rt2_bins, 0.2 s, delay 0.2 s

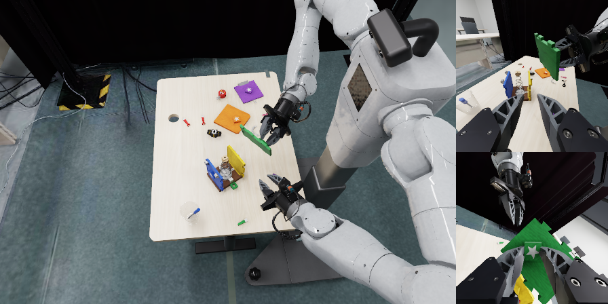R 265 -46 241, 60 78 -17, 61 -32 73, 30. L 275 85 211, 38 -82 -43, -90 -43 3, 24. Camera 428 470 1071, -4 -50 -86, -100 9 0

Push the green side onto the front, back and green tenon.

0 128 128 128 128 128 128 255 124 122 140 106 135 147 178
